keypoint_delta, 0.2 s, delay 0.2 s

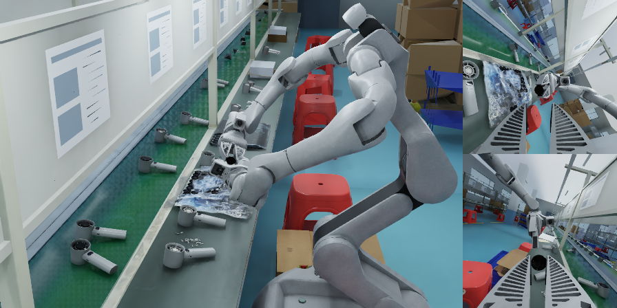R -1 644 1714, -5 6 -100, -95 -32 3, 28. L 18 630 1599, -7 19 98, 42 -89 20, 46. Camera 865, 0 34 94, 100 0 0

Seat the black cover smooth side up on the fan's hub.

R502508484506475500514478499 L484493520508485500508495505
